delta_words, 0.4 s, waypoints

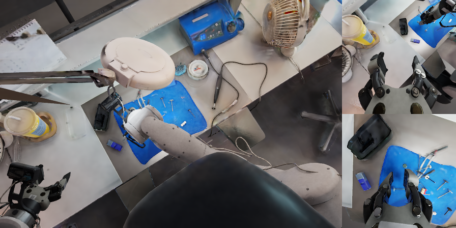R -163 897 248, -35 88 33, 68 0 73, 27. L -351 742 30, 15 64 75, 98 0 -19, 71. Camera 935, 0 96 28, 100 0 0

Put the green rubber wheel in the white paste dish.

R right 6 down 1 away 19 tipnear 1 cw 3 tipright 1 close 1 L tipaway 0 open 1
